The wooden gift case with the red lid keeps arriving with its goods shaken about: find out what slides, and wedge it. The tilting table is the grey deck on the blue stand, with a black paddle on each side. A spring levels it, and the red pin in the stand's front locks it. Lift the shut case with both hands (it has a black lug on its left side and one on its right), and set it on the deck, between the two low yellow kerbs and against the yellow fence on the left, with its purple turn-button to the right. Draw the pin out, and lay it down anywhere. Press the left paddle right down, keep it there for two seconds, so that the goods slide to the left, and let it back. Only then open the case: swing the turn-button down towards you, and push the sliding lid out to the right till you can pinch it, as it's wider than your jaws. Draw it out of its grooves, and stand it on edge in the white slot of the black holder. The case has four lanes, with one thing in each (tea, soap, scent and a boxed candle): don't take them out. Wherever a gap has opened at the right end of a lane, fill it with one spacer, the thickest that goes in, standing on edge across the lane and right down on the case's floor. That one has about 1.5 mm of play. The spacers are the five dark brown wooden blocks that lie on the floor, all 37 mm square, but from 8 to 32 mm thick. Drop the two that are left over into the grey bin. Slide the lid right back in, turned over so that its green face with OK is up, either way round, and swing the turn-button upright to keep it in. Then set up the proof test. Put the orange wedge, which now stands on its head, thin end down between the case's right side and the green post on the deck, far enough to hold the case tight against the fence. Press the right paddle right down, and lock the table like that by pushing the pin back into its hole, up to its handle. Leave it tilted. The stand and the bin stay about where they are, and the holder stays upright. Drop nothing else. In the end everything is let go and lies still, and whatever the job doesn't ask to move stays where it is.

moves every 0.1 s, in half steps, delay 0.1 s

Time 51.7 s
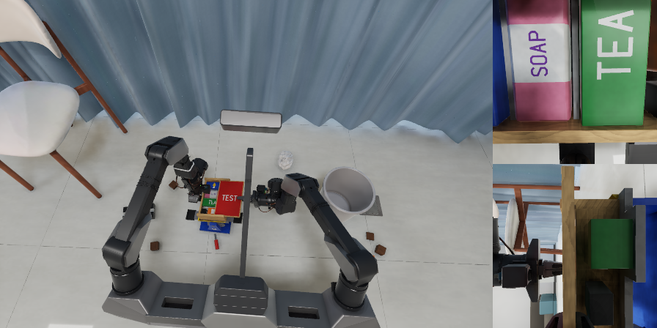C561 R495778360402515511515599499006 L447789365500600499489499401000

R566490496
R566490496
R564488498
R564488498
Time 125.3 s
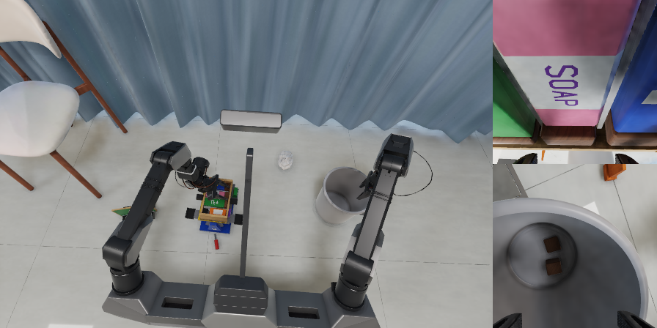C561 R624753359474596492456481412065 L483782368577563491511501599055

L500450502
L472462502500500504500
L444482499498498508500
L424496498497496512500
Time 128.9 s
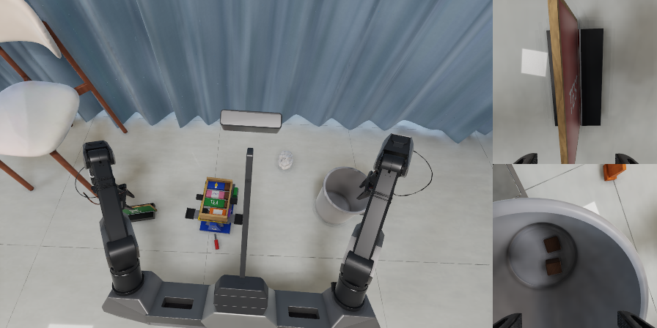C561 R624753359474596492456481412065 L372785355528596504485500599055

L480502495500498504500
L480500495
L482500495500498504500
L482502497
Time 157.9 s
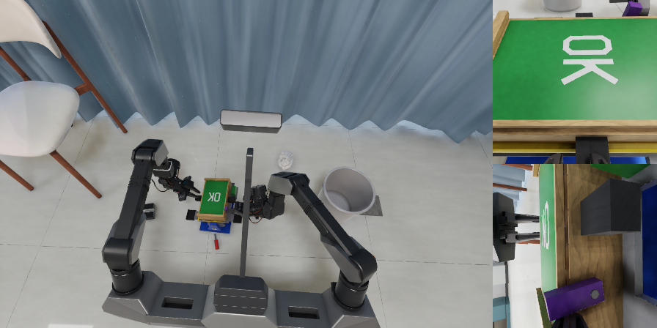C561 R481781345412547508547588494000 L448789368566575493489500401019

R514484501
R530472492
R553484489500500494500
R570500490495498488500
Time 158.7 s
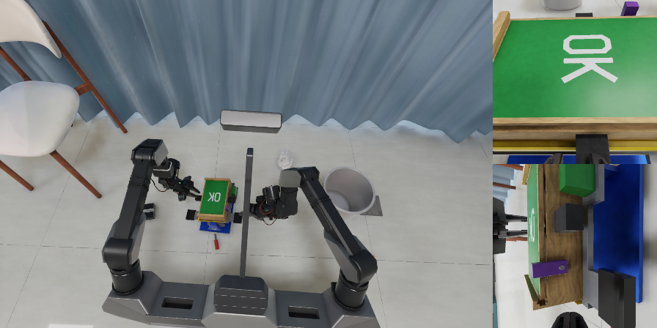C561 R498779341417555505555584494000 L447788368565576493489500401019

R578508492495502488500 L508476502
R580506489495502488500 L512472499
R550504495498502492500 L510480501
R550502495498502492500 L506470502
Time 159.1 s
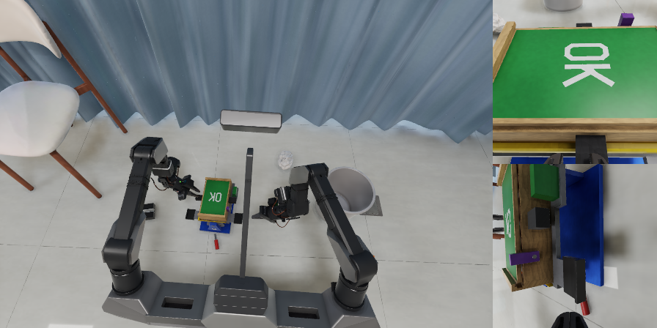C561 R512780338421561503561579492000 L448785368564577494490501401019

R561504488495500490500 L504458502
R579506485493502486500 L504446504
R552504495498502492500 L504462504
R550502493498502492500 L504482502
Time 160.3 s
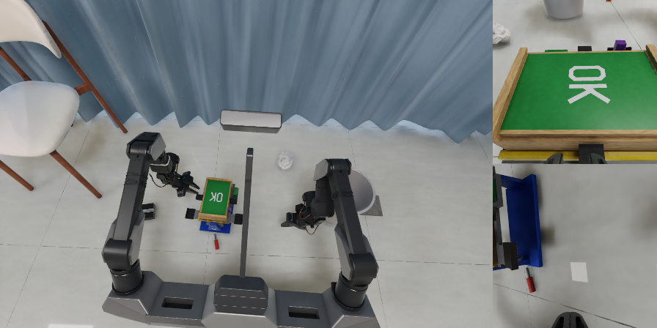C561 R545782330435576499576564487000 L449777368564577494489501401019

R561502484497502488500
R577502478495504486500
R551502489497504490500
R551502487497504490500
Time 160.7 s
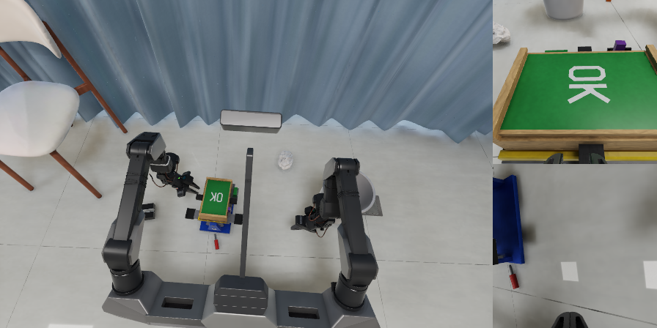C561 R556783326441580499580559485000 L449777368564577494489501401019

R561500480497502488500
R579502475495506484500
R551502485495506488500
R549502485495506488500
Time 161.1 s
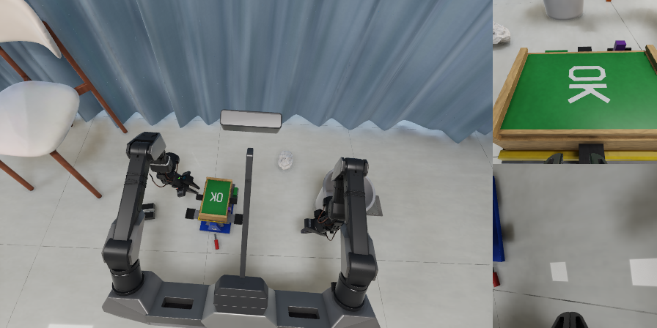C561 R567783323447585498584552484000 L449777368564577494489501401019

R559502481497502488500
R577504476495504484500
R551502485495506490500
R549504485497504490500
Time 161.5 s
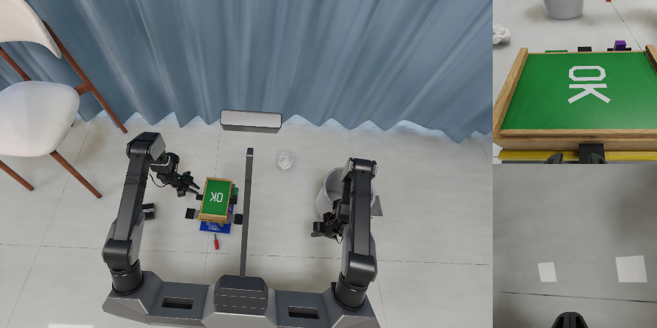C561 R577783319454589496588545482000 L449777368564577494489501401019

R563506480497502486500
R579508475495506482500
R549506483495506490500
R549508485495504490500
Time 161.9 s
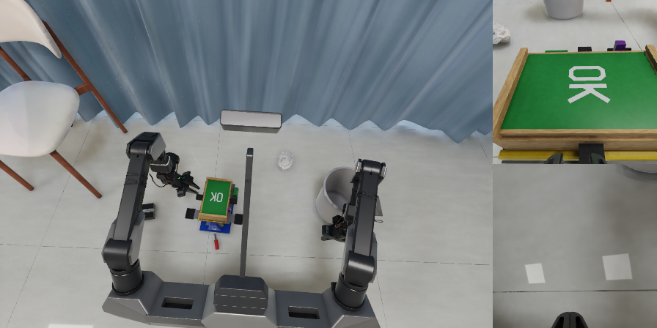C561 R588784315461592495591537480000 L449777368564577494489501401019

R563512484497502486500
R579514479495504484500
R551510485495504490500
R551510489497504490500
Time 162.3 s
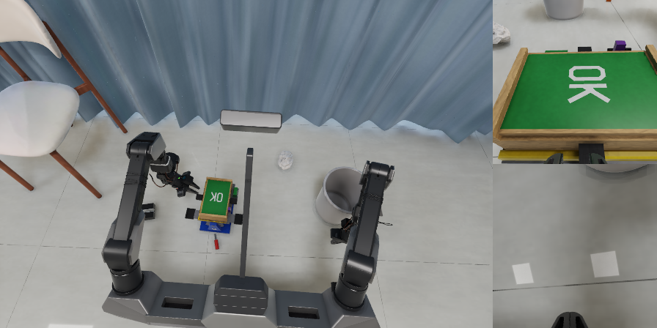C561 R599785312469595492593529478000 L449777368564577494489501401019

R561514484497502488500
R579516481495504484500
R551512487495504490500
R551512489497504490500
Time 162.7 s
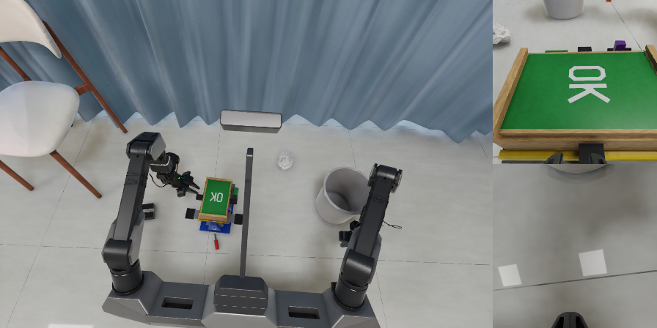C561 R610787309476597490595521477000 L449777368564577494489501401019

R563516486495502488500
R579518483495504486500
R552512491498504492500
R550512491498504492500
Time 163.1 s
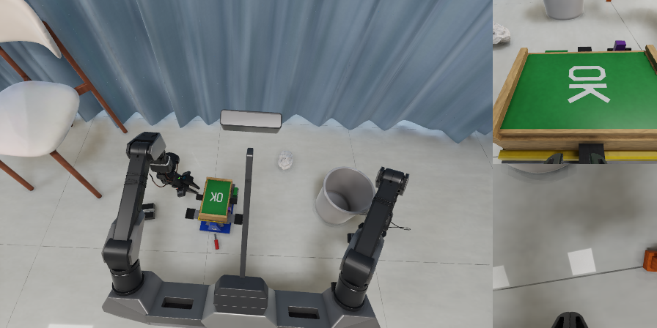C561 R621790307483598488596514476000 L449777368564577494489501401019

R562516490495504490500
R574518490495504488500
R554512491497502490500
R542510492498504492500
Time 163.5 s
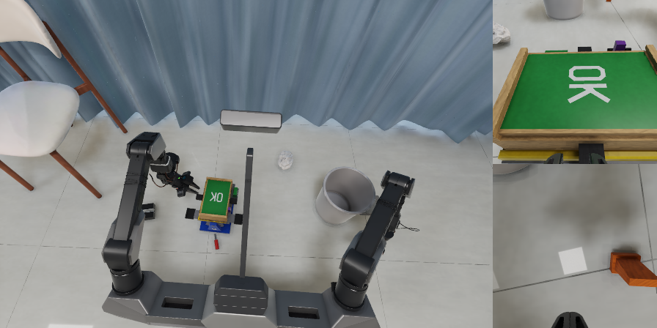C561 R632792306489598485596507474000 L449777368564577494489501401019

R538510494498504494500
R540510496
R534508496498502496500
R528508494
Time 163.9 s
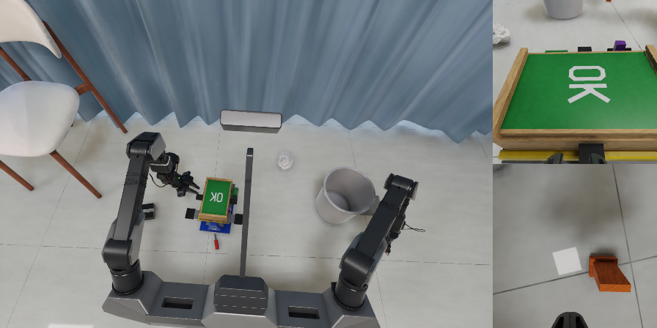C561 R638794305492598484596504473000 L449777368564577494489501401019

R522506497500500496500
R520506495
R520506497498502496500
R520504497
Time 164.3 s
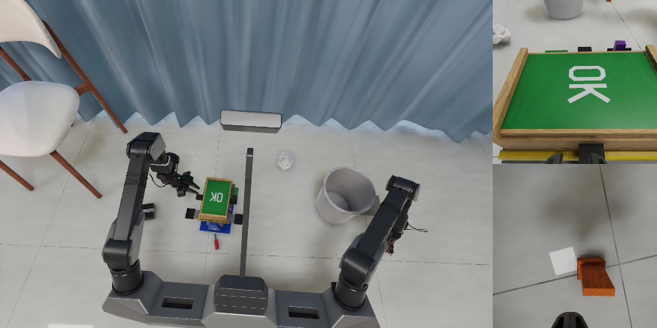C561 R642795305493598483596502473000 L449777368564577494489501401019

R518504499
R514504497
R508502498
R504502496
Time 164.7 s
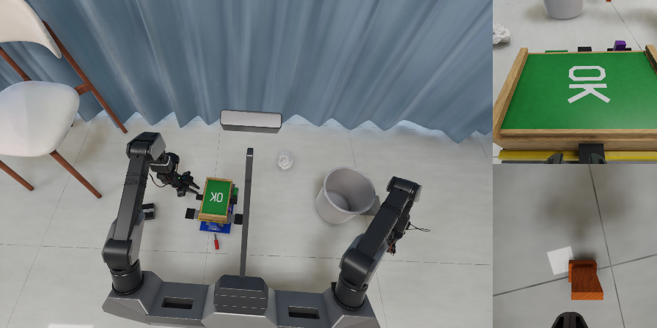C561 R644795305494598483596501473000 L449777368564577494489501401019

R504502498
R504500498
R504500498
hold
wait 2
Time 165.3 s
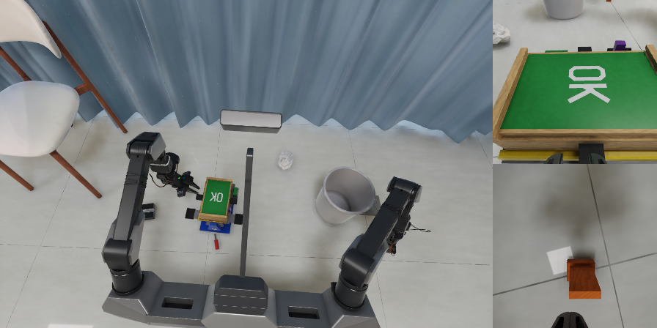C561 R644795305494598483596500472000 L449777368564577494489501401019

hold
R514510499500502498540
R528522498500504498540
R520532495500504500540
R505538490500504500525
R495540488498502500511
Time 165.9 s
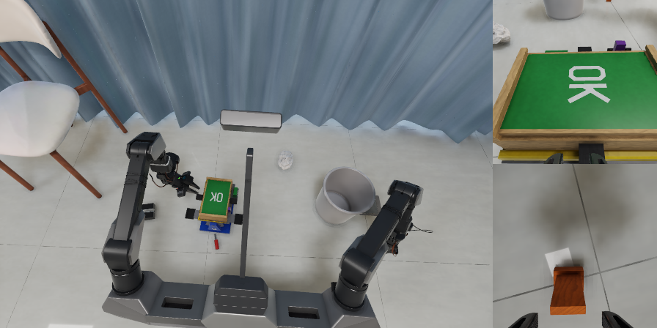C561 R649799305495598483596499471048 L449777368564577494489501401019

R493538490
R492532496
R494524496
R496520498
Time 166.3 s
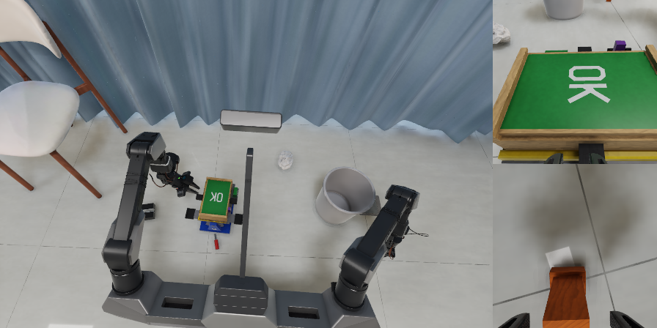C561 R648805303495598482595500470055 L449777368564577494489501401019

R498518498
R498518498
R496518498
R496518500
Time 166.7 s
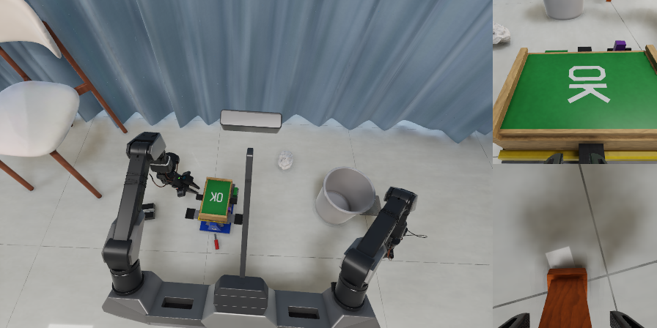C561 R648808302495598482595500470055 L449777368564577494489501401019

R496512500
R498506500
hold
R500502504
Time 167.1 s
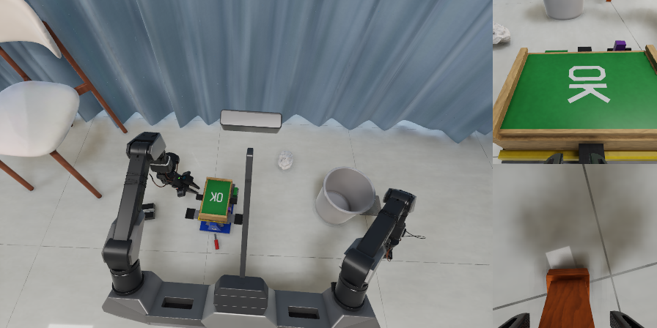C561 R648810302495598482595500470055 L449777368564577494489501401019

R498502504
hold
hold
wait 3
R500500500500500500460 L500500500500500500540
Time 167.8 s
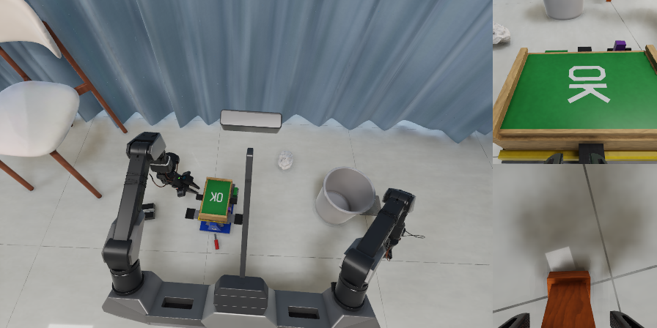C561 R647810302495598482595500470055 L449777368564577494489501401019

R500500500500500500460 L500500500500500500540
R500500500500500500460 L500500500500500500529
R500500500500500500471 L500500500500500502510
R500500500500500500471
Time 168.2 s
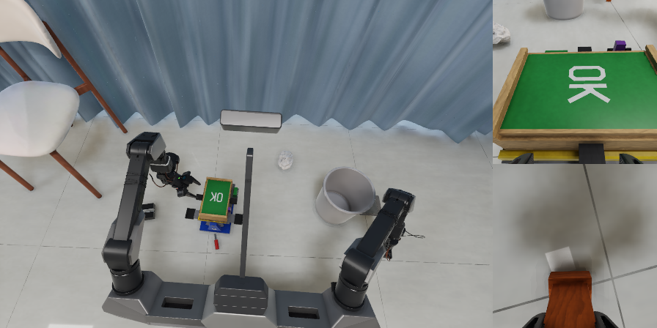C561 R647810302495598482595500470030 L449777368564577494489501401061

R500500500500500500471
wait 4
R500484500 L521488489490492493500
R500470500 L545478479477484487500
R480454505503498510490 L561472476475484483500
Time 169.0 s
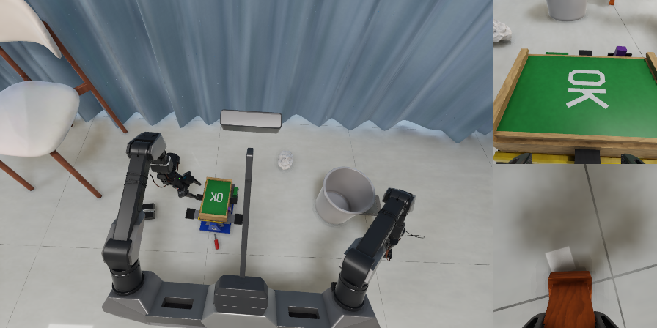C561 R647809302495598482595500470030 L451776367566575493495495400062

R463444514505496516490 L563470476475486481500
R473460512505498512490 L539480486485492489500
R469460512505498512490 L529486488490494493500
R455454511503496518490 L533482488485490491500
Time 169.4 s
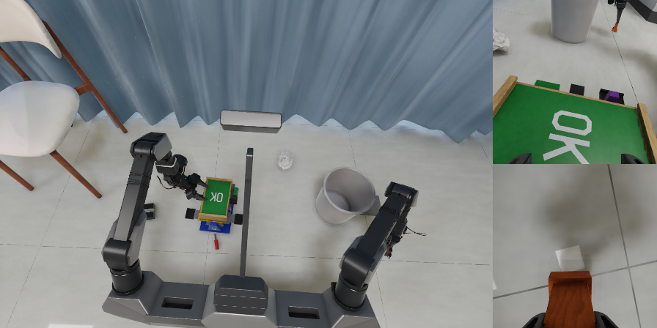C561 R641801304487598484596508473030 L461771363573567488503480402062

R444446509501496522490 L541478484483490487500
R469464514503496512490 L526486491491496490500
R467464514503496512490 L524488493490496493500
R451456513505494518490 L529484490483492491500
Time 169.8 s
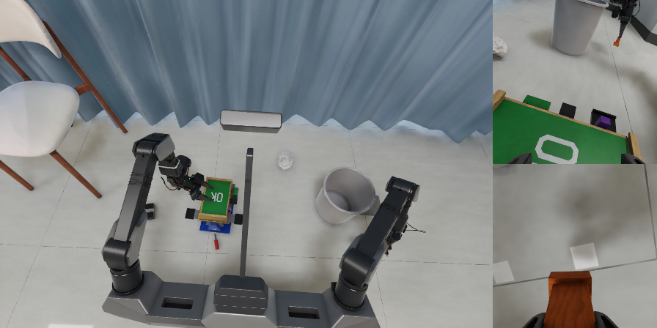C561 R633794305477596485595519475030 L467768361578561486507470405062

R441448513503494522490 L539480488483492489500
R463462512503496514490 L527488490490496493500
R461464514503496514490 L526486491489496491500
R449458515503494518490 L531484490483492489500
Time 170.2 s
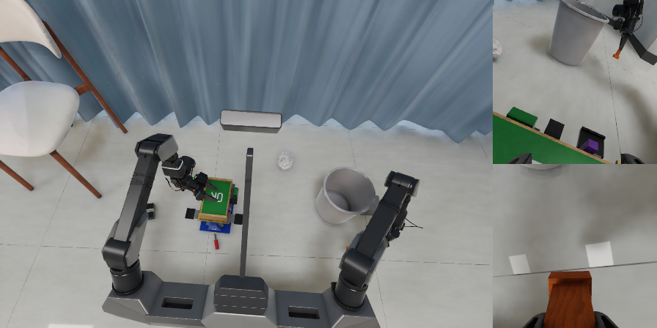C561 R624786306466593485593531479030 L473765359582555484510460409062

R439450518503494522490 L537482486481492489500
R461464514503496514490 L525488489490496493500
R459466516503496516490 L523488489490496493500
R447460519503494520490 L529484488483494489500
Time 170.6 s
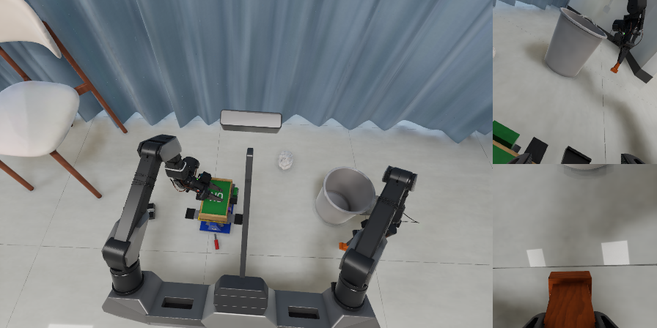C561 R614779309456588485589542482030 L478762357586549483512450414062

R437454522503492522490 L537482486481494487500
R459466516503494516490 L525490489488496493500
R459468518503496516490 L523490489488498493500
R449464525503496520490 L527484488481496491500
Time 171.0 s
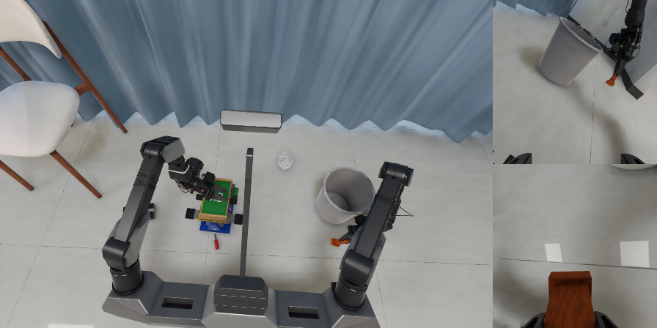C561 R605772312445582484584553486030 L484759355589541482512440421062

R440458530505494524490 L535482488481494489500
R459470522505494516490 L526488491487496491500
R461472524503494514490 L521490489487498491500
R450466531503494520490 L526486491481496491500
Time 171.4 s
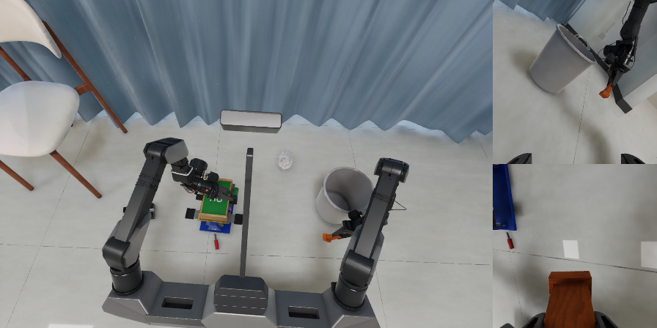C561 R595766315435575484576564489030 L490756354592534481511430429062

R438462538503494524490 L533482488479496489500
R460474528503496516490 L523488489487500491500
R460476528505494514490 L521490489488500493500
R450470533503494520490 L526484493481498491500
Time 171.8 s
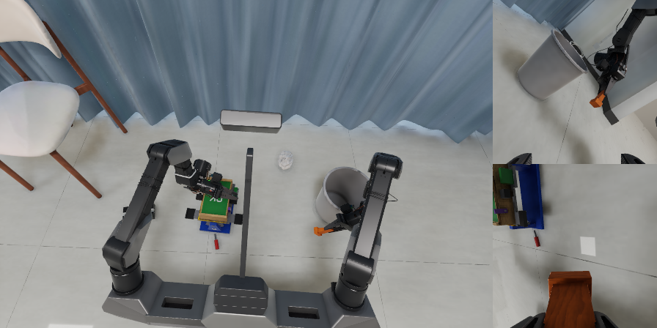C561 R585760320427566482568573491030 L495753352594526480508421439062

R438464538503492524490 L533480490481498489500
R459478526503496514490 L522488491488500493500
R459478526503496514490 L521488489488500493500
R450470533503496520490 L526484491481498491500
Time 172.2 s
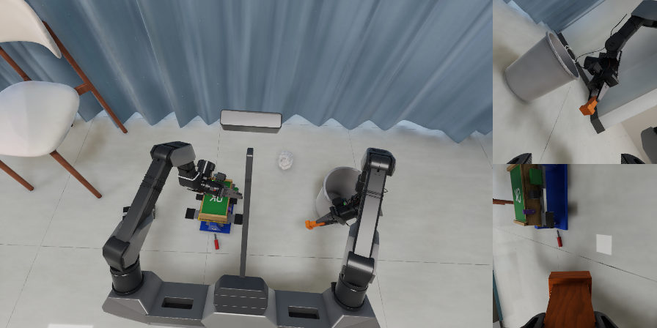C561 R576755325420557480559581494030 L500749351596518479505414449062

R438466538503494522490 L531480488481500487500
R457476526503494514490 L519490489487502491500
R457476524503494516490 L520490491488502493500
R448468531501496520490 L524484493482500493500
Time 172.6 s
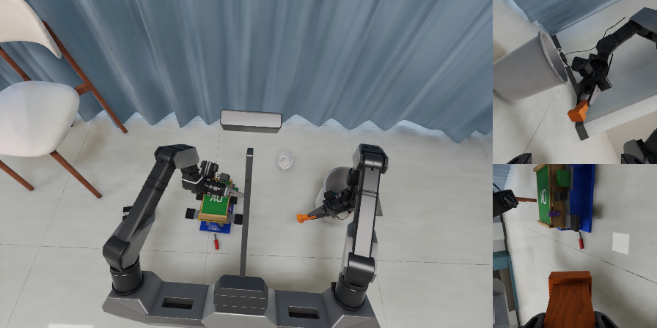C561 R567750331414547478549587497030 L505746349597510478500408460062

R438466534501494522490 L531478490479502489500
R457478522503496514490 L522486491487502491500
R457476520503496514490 L520488491488502493500
R447466523501496520490 L524484495482502493500
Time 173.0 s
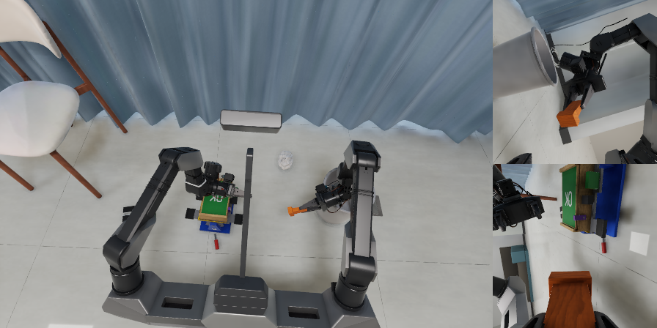C561 R557745336410537476538592498030 L509742348597502477495404472062

R435462528503494524490 L530478492481504489500
R457476518503496514490 L522486493489504491500
R457474514503496516490 L520488493490504493500
R449462519503498520490 L524482495482504493500
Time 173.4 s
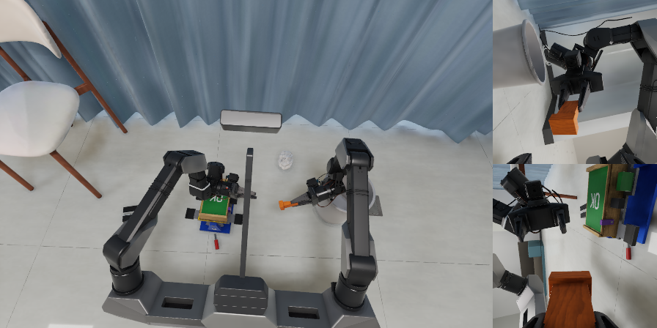C561 R548739340407526473527596501030 L514738347597494475490402485062

R441460521505496522490 L530478494483504491500
R457472514505496516490 L522486495490502493500
R480488507502498508490 L527494490
R494496502 L535498488
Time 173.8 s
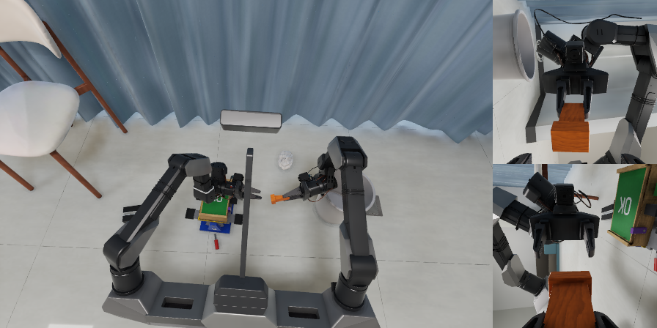C561 R539733343405516472516599504030 L518735346596488475486401496062

L539494488
L530496492
L522500495
L520500497
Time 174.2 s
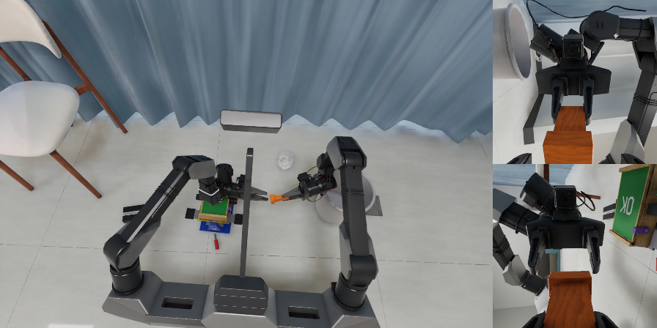C561 R539733343405516472515599504030 L524734344596487475485401496062

L518500495
L518500495
L512500497
L512500497
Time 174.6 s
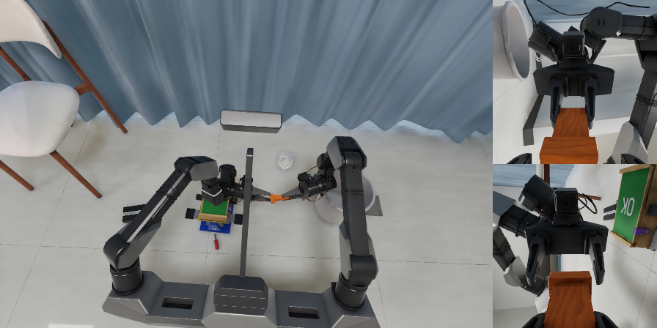C561 R539733343405515472515599504030 L528733343596487475485401496062

L514500499
L514500499
L508502498
hold
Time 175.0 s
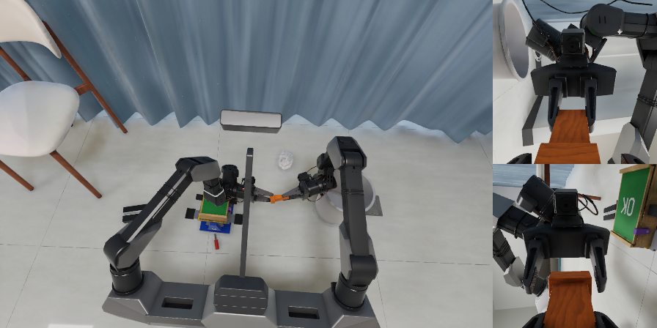C561 R539733343405515472515599504030 L530733343596487474485401496062

hold
hold
hold
L500504502502500500460
L502508502502500500460
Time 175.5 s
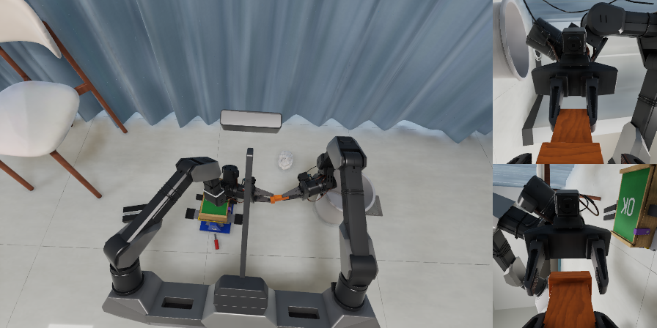C561 R539733343405515472515599504030 L530733343596487474485401496055

L500506502500500500460
L500502502500500498463
L498502500500500500463
L498502500502500500463
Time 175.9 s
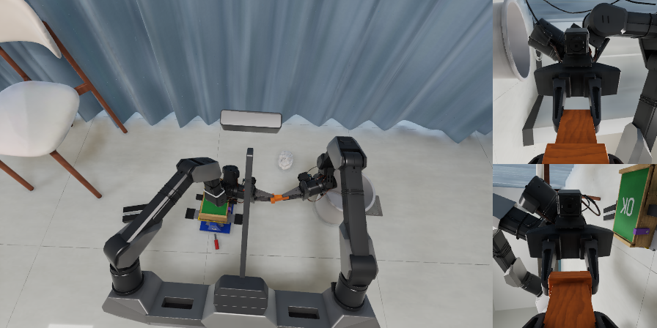C561 R539733343405515472515599503030 L530734343596487475485401496038

hold
hold
R500500500500500500514
R500500500500500500513
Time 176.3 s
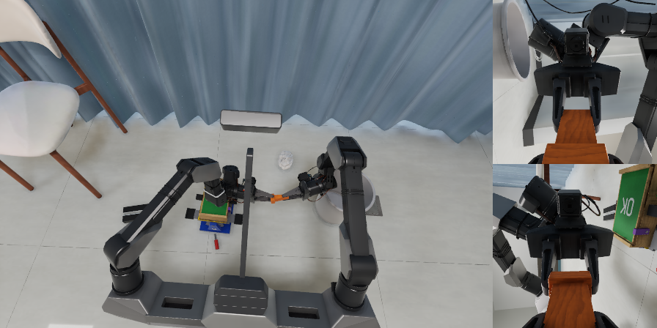C561 R539733343405515472515599504030 L530734343596487475485401495038

R500500500500500500511
hold
hold
hold
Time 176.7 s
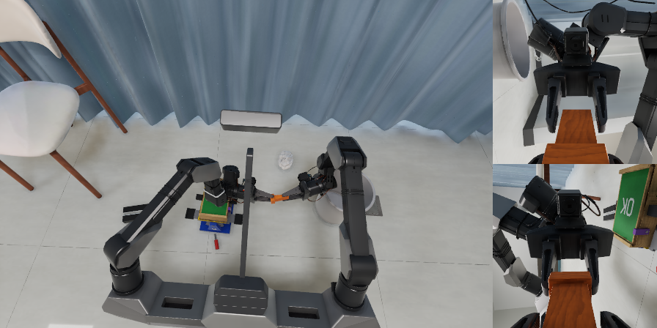C561 R539733343405515472515599504042 L530734343596487474485401495038

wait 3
R514498503 L490502503
R529496508 L482502505
R549496515 L479512519489494513490
R561498517 L480520533479488523490
R529520510508496492500 L480524539476484529490
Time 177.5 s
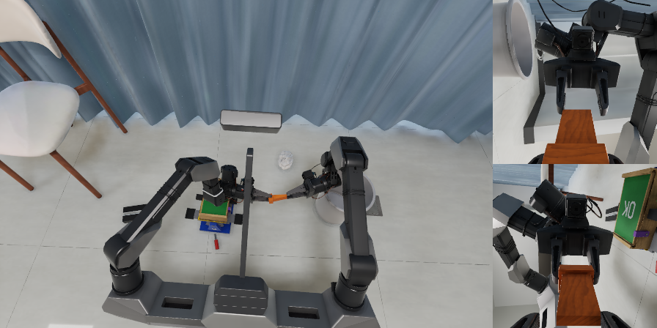C561 R544730345405515472513599506042 L528735344596490476489401499038

R490544503521488485500 L478524535476484529490
R466546498531482486500 L480518535476484527490
R460536496533482486500 L480516535478482527490
R460538496531484484500 L478518533478482529490
